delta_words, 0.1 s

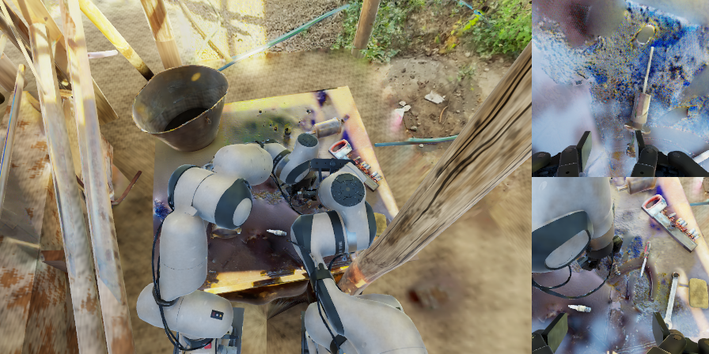R 171 887 492, 3 89 46, 100 -1 -5, 89. L 132 1188 668, 0 100 -2, 84 1 55, 49. Camera 1273, -1 84 54, 100 1 0

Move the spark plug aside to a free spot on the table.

L left 38 near 61 tipaway 1 ccw 20 close 1
